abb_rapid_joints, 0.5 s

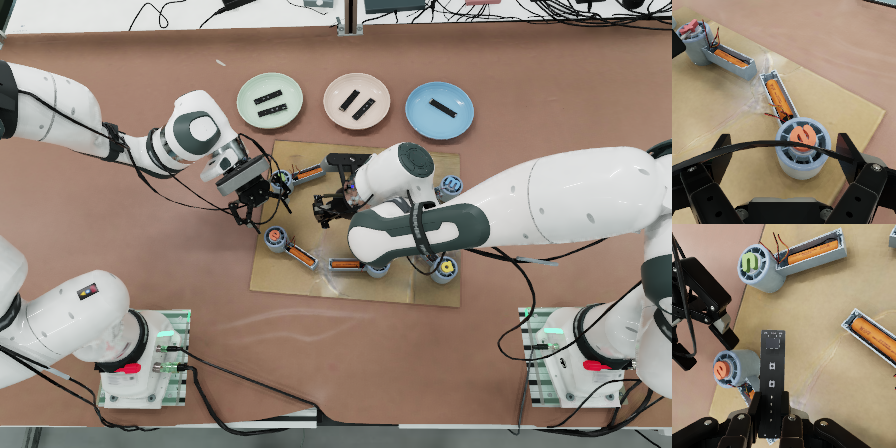R joints 64 19 3 -126 41 169 17, 271 75 138, 6 49 -87, 21 -86 -47, 19. L joints 34 35 -58 -135 -22 126 137, 273 201 93, -66 -48 -58, -56 83 -5, 89. Camera -68 26 1037, 34 2 -94, -1 -100 -3
T_ROB_R: MoveAbsJ [64.5,18.6,2.8,-125.7,40.6,169.3,16.6], vmax, fine, tool0;
T_ROB_R: g_MoveTo 19.5;
T_ROB_L: MoveAbsJ [34.1,35.1,-58.2,-135.5,-21.9,125.8,137.4], vmax, fine, tool0;
T_ROB_L: g_MoveTo 88.6;

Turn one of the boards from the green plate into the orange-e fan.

T_ROB_R: MoveAbsJ [84.3,26.7,-11.4,-113.7,3.7,150.1,21.8], vmax, fine, tool0;
T_ROB_R: g_MoveTo 0.0;
T_ROB_L: MoveAbsJ [33.1,32.6,-56.9,-135.3,-18.8,122.9,135.5], vmax, fine, tool0;
